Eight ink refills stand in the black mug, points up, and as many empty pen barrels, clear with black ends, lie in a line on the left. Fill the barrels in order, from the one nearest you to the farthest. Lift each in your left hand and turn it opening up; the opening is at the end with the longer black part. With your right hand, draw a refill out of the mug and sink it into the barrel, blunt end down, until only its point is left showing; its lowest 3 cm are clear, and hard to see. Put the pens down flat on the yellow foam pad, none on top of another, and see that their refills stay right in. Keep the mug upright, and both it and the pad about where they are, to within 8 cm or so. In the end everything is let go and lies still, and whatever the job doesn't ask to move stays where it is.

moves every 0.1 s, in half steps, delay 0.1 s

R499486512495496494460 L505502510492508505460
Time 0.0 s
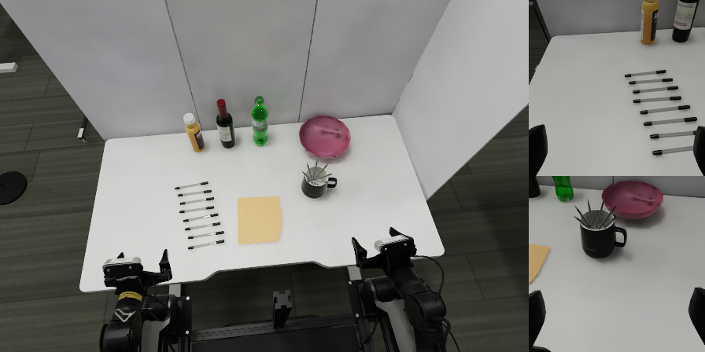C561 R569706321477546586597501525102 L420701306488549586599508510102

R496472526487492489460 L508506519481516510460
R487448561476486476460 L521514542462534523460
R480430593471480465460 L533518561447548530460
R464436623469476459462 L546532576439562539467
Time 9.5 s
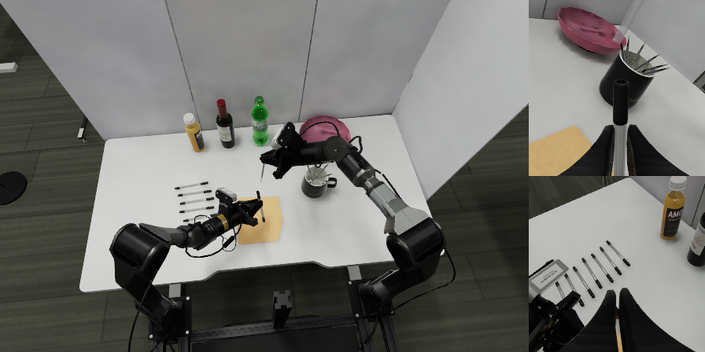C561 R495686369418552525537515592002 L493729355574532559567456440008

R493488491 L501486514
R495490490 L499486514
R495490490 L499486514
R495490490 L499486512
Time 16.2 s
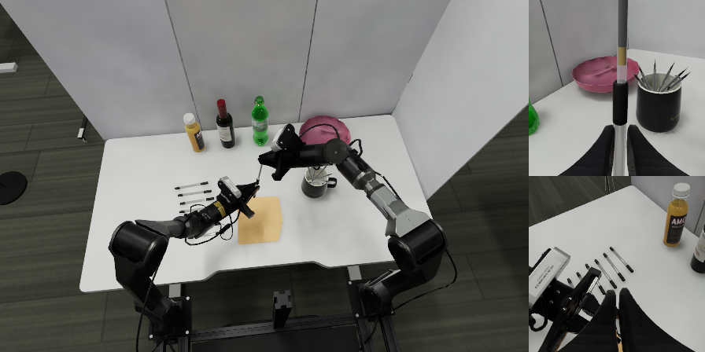C561 R494686368417550525536515592002 L491721365573522565564509424008

R482594495 L496518498496498504493
R480600494 L496518498496498504493
R482584497 L496516498494498503493
R484570497 L496516498494498501493
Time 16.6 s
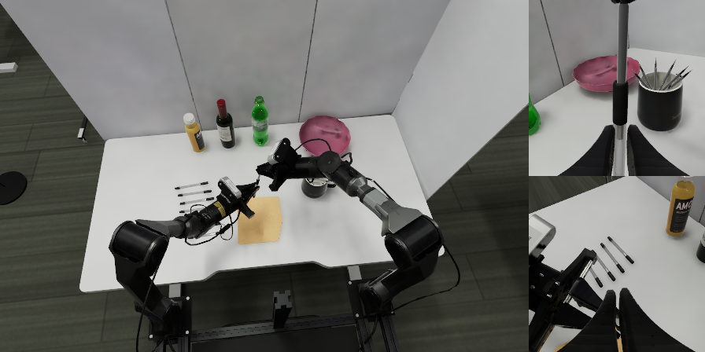C561 R492701367417550525536514592002 L491722366573522565564510424008

R490542497 L496514498494498501493
R494520498 L496514498494498501493
R496508498500500502516 L496514498
R496506498500500502516 L496512500
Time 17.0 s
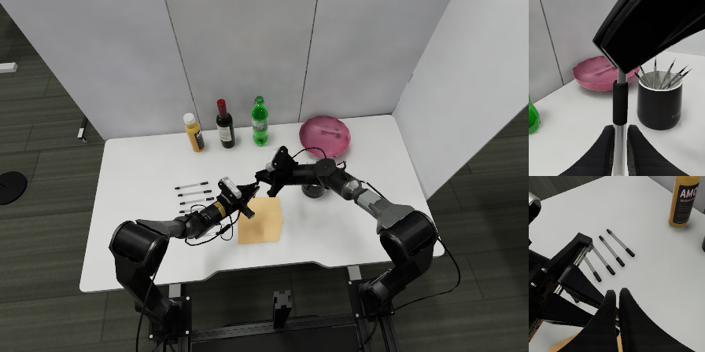C561 R491707367417550525537514592004 L491722365573523565565510424008

R502498498500500500511 L496510500
R508486501 L498510496
R532468503496506502500 L500514498499500512493
R554452502492512503500 L500518500499500518493
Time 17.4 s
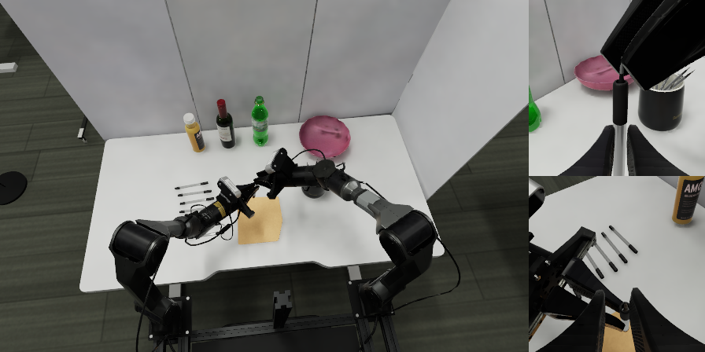C561 R491709365417551524536516592017 L490723366572524566566508425008

R595448514483524507500 L503530508498502544493
R625458522473534506500 L509534515501504564493
R647486536465542507500 L512544519495508586493
R655506543463544507500 L512554519490512597493
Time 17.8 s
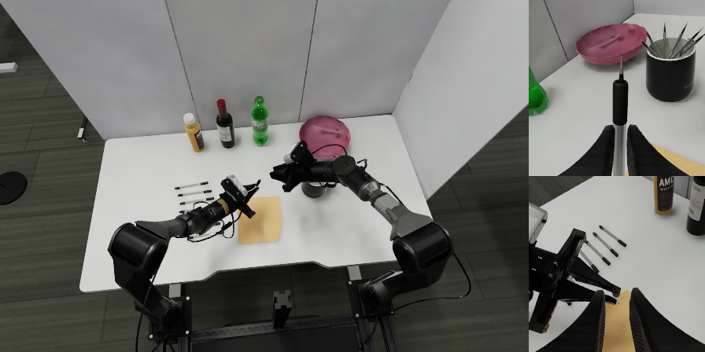C561 R506703368419551529547527584017 L490728368564542565562522425008

R656526549461546507500 L508560519479516603493
R654536551461546507500 L505564516471518604493
R648548552461546507500 L501572508459522601493
R644562554461546507500 L500574504452522596493
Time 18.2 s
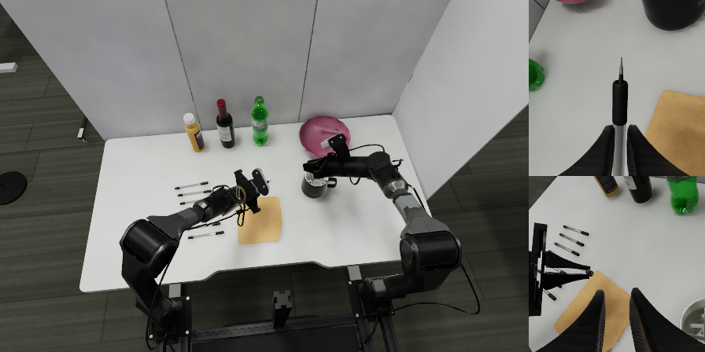C561 R531707376426556538565546561017 L492737372535576554538541417008

R628582555463540507500 L498574498447522586493
R614594556467538505500 L496574496444522576493
R582586549478526504500 L493562491453518554493
R559572543488518501500 L493550489465514537493
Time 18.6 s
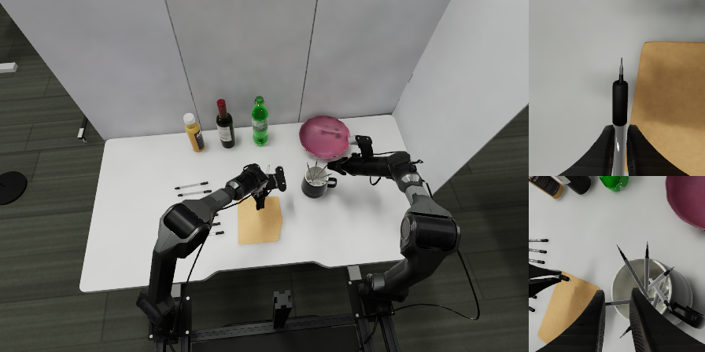C561 R551721384432562540574559534017 L492749374499596527512527404008

R535538533498512500500 L497526490480508520493
R520514528504508498500 L500508494491506511493
R514496521508506499500 L502498496498504506493
R512492519508504499500 L502496496
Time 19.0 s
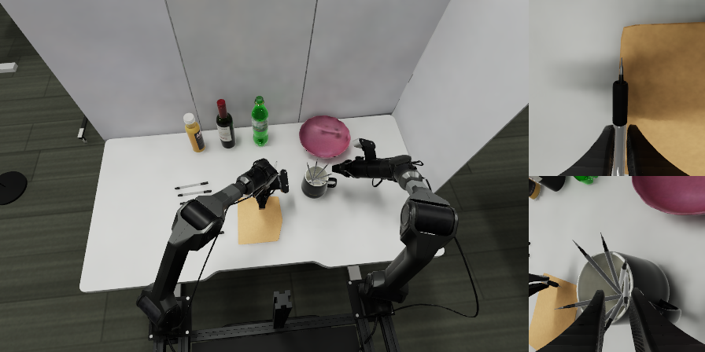C561 R555730386434564539575561526017 L491754374489598516507517402008

R511492517506504499500 L502496496
R511492515506504499500 L500498496
R511492515506504499500
R511490515506504499500
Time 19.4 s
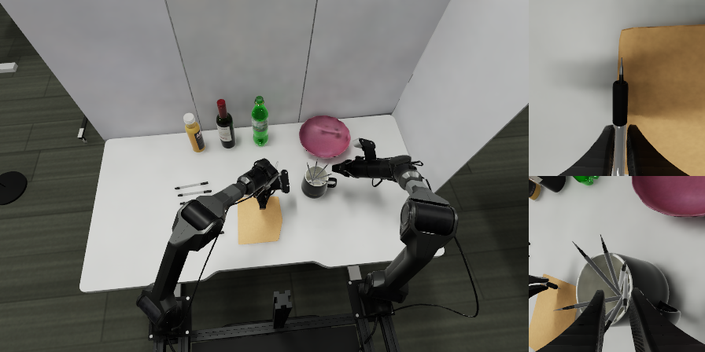C561 R555730387434563540574561527017 L492754373489598516507516402008

R511492513504504498500
R507494511
R504498504
hold
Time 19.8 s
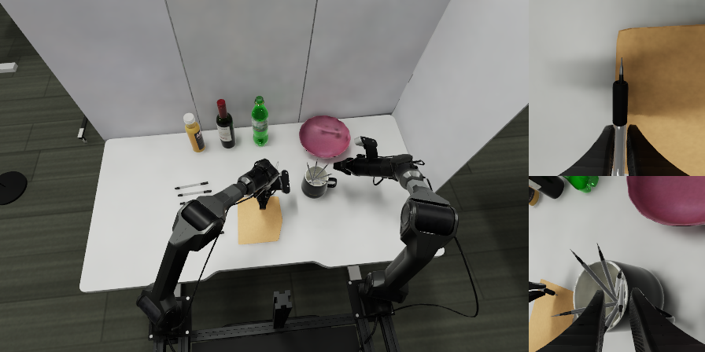C561 R556729388435563542575560527017 L492754373489598516506516402008

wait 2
L504504500
L506510500
L508512499
L508514499
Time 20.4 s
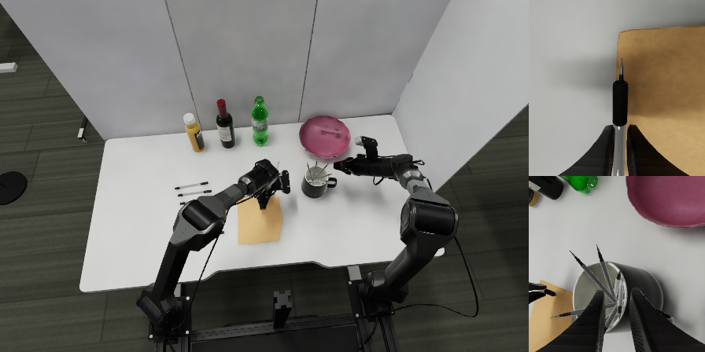C561 R556729389435563542575560527017 L492755373488598516505516401008

L510516501
L510514501
L508514501
L508516503
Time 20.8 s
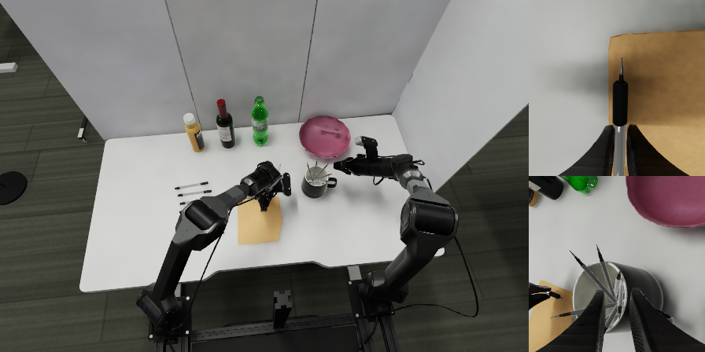C561 R556729389435563542575560527017 L493757372487598515504515401008

L508514505
L506516504
L504516502
L504516502
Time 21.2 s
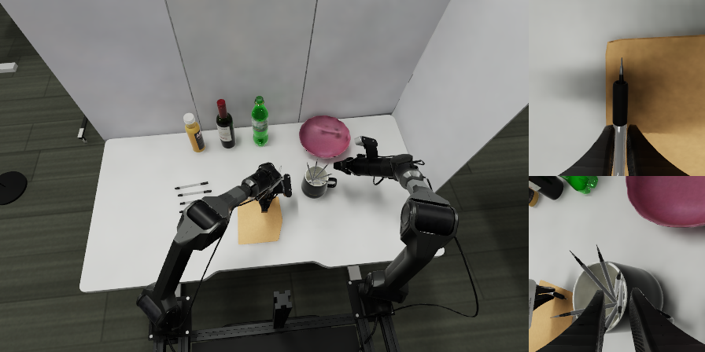C561 R556729389435563542575560527017 L493759373487598515505516401008

L502518500
L500520498
L500522498
L500522498
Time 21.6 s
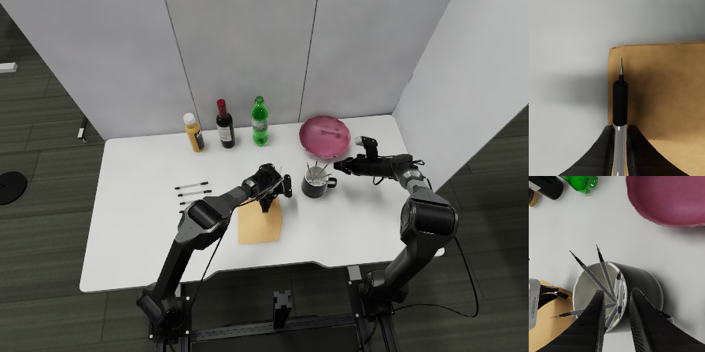C561 R556729389435563542575560527017 L494761373488598516505516401008

L500520498
L498520496
L498524496
L500500500
